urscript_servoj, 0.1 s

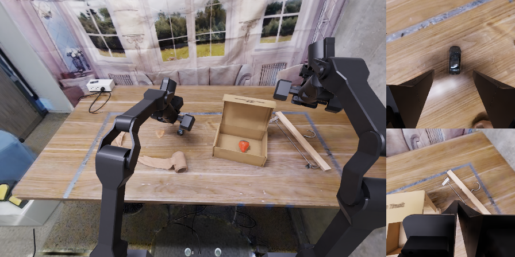R joints -5 105 111 -60 10 14, 459 -321 254, 57 -23 -79, -39 -92 -1, 0. L joints -12 130 113 -47 6 12, 534 120 75, 41 -19 -89, -42 -91 0, 63. Camera -47 26 653, 69 3 -72, 2 -100 -2
servoj([-0.0918, 1.8259, 1.9294, -1.0390, 0.1781, 0.2507]) # right
rq_move(255) # right
servoj([-0.2053, 2.2763, 1.9788, -0.8124, 0.1005, 0.2060]) # left
rq_move(69) # left

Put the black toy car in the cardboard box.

servoj([-0.1003, 1.8238, 1.9286, -1.0378, 0.1715, 0.2409]) # right
rq_move(253) # right
servoj([-0.2115, 2.2751, 1.9788, -0.8129, 0.0997, 0.2021]) # left
rq_move(71) # left
